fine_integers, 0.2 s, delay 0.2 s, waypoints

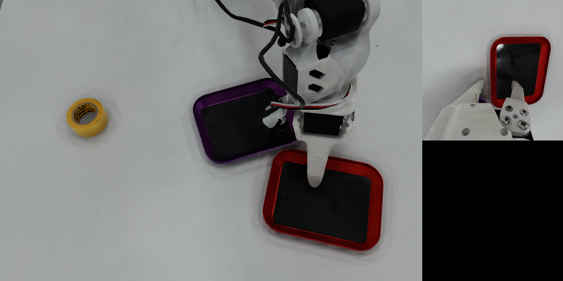R 308 70 15, 22 4 -98, 91 -36 19, 41. Camera 465 -27 367, -47 -2 -88, 10 99 -8
30828,6968,1460,24955,17234,3030,4133

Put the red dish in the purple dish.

31603,6686,1860,24848,17165,3381,1169
